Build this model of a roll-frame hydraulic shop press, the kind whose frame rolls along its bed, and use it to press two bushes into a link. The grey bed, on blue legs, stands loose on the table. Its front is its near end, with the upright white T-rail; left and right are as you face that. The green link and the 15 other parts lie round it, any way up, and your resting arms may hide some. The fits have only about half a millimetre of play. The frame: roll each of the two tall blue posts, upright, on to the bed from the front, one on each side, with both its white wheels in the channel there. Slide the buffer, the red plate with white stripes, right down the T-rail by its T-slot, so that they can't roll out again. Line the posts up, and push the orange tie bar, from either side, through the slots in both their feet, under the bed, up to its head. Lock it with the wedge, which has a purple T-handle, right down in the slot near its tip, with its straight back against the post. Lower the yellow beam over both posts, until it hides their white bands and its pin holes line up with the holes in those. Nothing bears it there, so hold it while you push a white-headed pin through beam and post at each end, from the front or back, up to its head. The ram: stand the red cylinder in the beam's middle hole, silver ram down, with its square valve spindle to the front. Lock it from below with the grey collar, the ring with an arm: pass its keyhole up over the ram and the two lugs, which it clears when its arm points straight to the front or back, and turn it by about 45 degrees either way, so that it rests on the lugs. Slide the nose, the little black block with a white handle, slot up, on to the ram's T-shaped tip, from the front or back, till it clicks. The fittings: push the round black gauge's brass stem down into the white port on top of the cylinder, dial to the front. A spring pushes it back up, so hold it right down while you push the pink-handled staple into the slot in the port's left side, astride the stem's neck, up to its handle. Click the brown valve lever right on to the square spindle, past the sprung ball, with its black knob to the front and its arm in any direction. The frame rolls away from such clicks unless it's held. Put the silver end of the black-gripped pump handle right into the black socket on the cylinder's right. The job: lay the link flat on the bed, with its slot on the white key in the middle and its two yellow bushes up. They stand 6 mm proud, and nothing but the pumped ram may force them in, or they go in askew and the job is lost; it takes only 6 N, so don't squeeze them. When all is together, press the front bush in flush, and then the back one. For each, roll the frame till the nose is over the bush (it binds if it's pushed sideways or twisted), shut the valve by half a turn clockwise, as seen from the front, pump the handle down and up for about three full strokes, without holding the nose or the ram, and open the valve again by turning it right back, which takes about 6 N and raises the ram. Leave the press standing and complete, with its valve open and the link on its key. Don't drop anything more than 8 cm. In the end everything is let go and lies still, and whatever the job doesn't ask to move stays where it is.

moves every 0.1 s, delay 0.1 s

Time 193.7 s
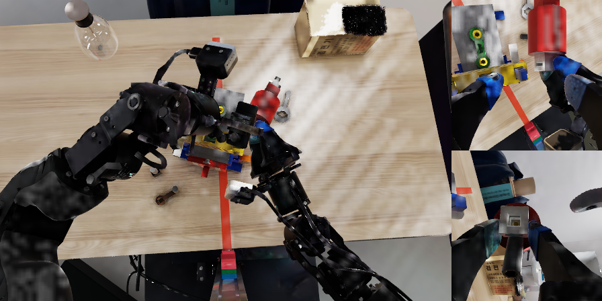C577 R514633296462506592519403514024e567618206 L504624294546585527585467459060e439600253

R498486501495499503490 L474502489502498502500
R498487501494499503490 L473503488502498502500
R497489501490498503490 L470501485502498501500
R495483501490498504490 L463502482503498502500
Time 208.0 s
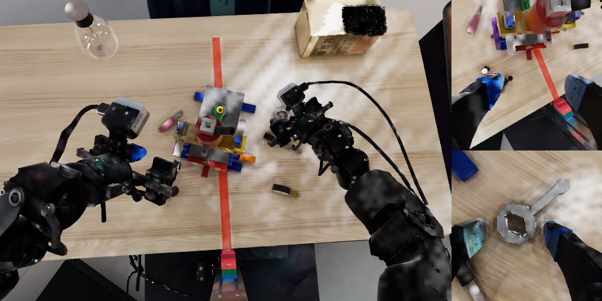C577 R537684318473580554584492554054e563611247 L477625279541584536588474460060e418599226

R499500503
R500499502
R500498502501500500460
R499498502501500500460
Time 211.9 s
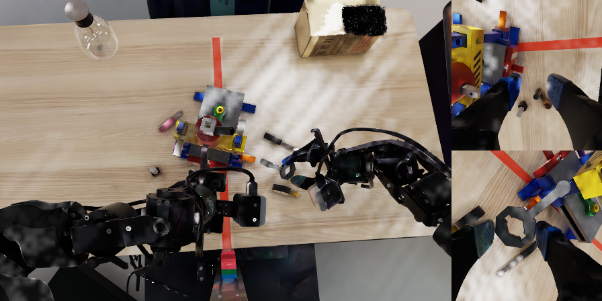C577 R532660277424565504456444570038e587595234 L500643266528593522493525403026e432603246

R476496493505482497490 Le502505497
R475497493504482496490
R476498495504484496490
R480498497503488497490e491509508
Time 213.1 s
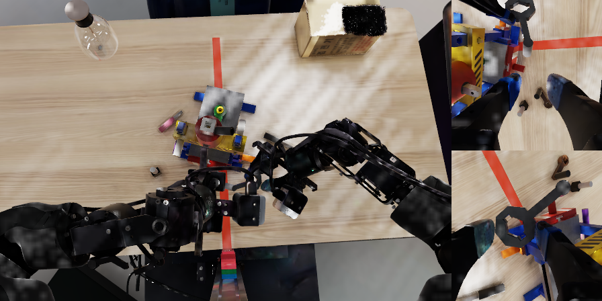C577 R516660272436574481426446540038e579600243 L500643266528593522492525403026e433603245

R496499500
R498499500
hold
hold
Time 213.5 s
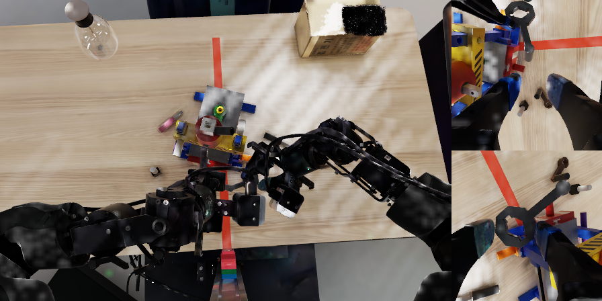C577 R515660272437575481425446538038e578600244 L500643266528593522492525403026e433604246

L504509503500500502500
L507516506501501503500
L508517503500501503500
L506514501
L504508500
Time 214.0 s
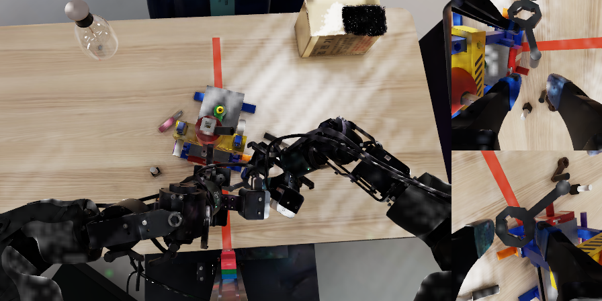C577 R515660272437575481425446538038e578600244 L502648269524594523491526404026e436606246

L501504499e502506496
L501501498e501505496
hold
hold
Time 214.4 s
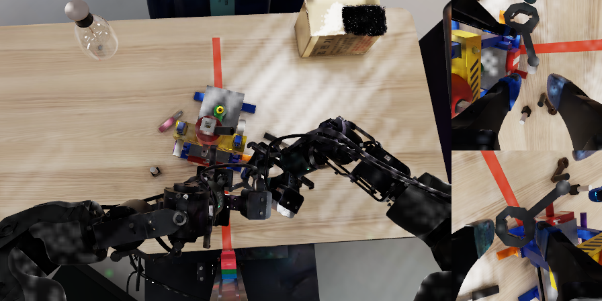C577 R515660272437575481425446538038e578600244 L502649269524594523491525404026e437607246

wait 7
L498487498501501500500
L495474495
L497478498
L497491503
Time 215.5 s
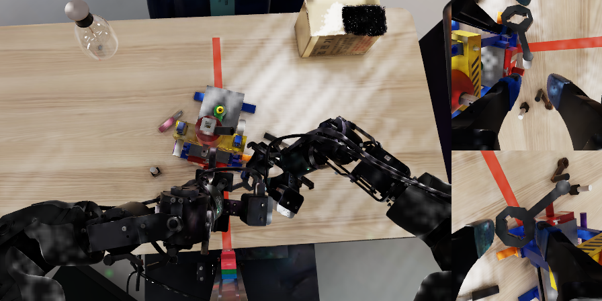C577 R514660272437575480425446538038e578600244 L502644266525594522489525404026e436606246

L497499502
L498500502
L498500502
L498500501
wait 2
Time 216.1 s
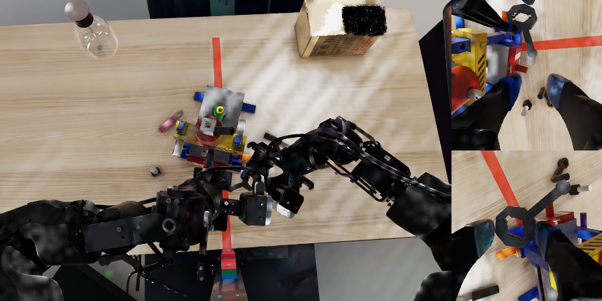C577 R514660272437575480425446538038e579600244 L501643267525594523490526404026e436605246

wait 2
R504501498505496501490 L503501496500503496500
R508501497508493502490 L505502493499504492500
R510501496508493502490 L504503491499504492500
R508502497504497500490 L501504494499502496500
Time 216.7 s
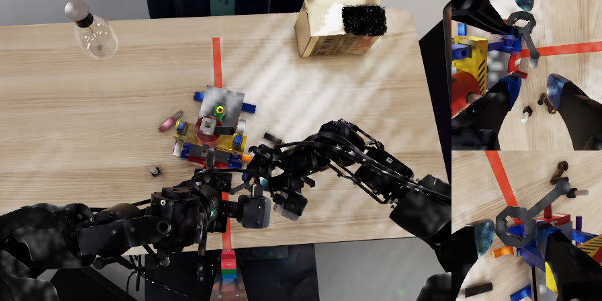C577 R516660272436575482424442529038e579599243 L502643266532592522488527404026e434605245

R507502497504497500490e503503492 L502503493499503496500
R507501497506495501490e503504490 L504503493499503494500
R507500497506495503490 L503503492499503493500
R508501497506495502490 L503503492499503493500
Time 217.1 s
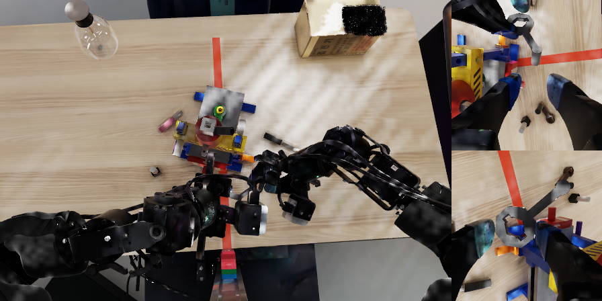C577 R518660270436575482423439517038e581599241 L504643264541589520487528405026e431606241

R507501499504497501490 L501503494499502496500e496507487
R504500500 L500502496e500507491
L501502496
L501501497
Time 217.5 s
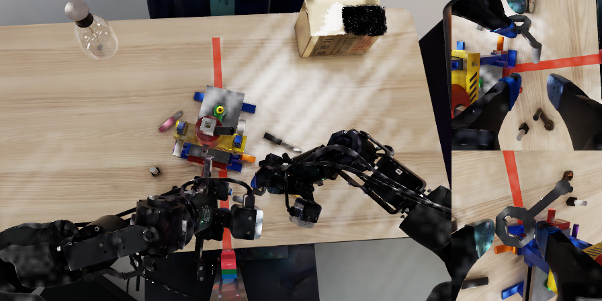C577 R519661270436575483423437513038e582599240 L504644263544588519487528405026e429607238

L501500498
L502500498
hold
hold
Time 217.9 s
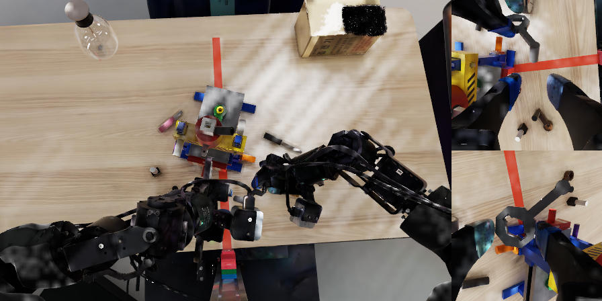C577 R520661270436575483423437513038e582599240 L504644262545587519487528405026e430607238

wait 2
L506508501500501499500
L510515501
L509517500
L508514499
L507512500
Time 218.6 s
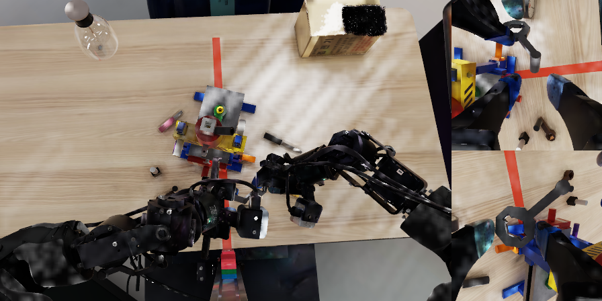C577 R520661270436575483423437513038e582599239 L507648263546587520486529405026e432609238

L506510500e507509495
L504508499498501500500e505508494
L504507499
L503507501
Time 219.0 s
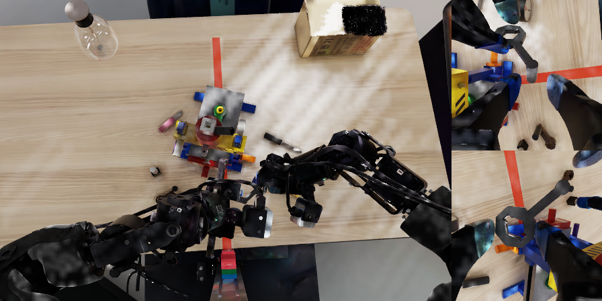C577 R520661270436575483423437513038e582599239 L509652263546587518485527405026e435612237

L503507501
L503507501
L503505501
L502503500
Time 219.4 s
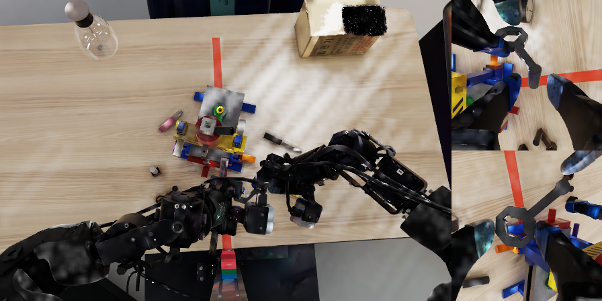C577 R520661270436575483423437513038e582599239 L510654264546587518485527405026e436613237

hold
L500501499500500500474
L500501500500500500474
L500501500500500500487
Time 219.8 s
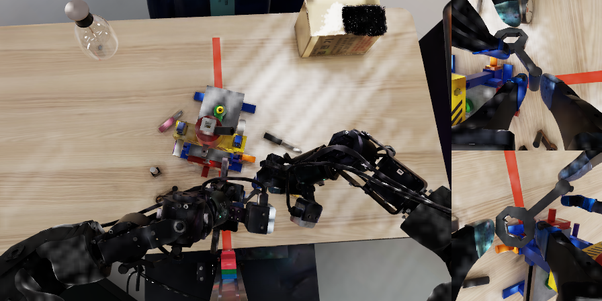C577 R520661270436575483423437513038e582599239 L511655264546587518486527405013e436613237

L499501499500500500488
L499500499500500500488
L499500499500500500488
L499501500
